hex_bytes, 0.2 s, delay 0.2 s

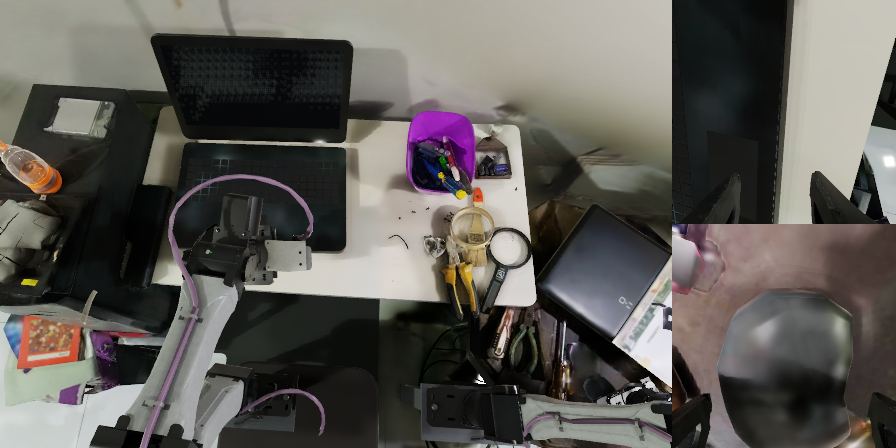R 608 973 -69, -2 100 1, -94 -1 -34, 81. L -125 768 212, 13 93 33, 4 33 -94, 35. Camera 1003, 1 94 33, 100 -1 0

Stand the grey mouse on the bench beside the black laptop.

8008047FD80380380A266800800800800800800992
